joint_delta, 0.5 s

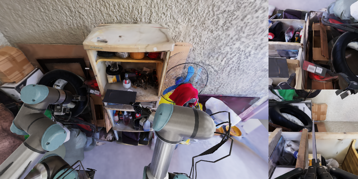R joints 79 -66 138 -251 -25 89, 469 -14 30, 59 81 0, 0 1 100, 1. L joints 63 -129 118 -113 -75 -22, 399 330 156, 59 0 -81, 1 100 0, 87. Camera -41 -55 705, 70 3 -71, 4 -100 0

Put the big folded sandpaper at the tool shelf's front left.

R519567449476461511499 L500500500500500500501
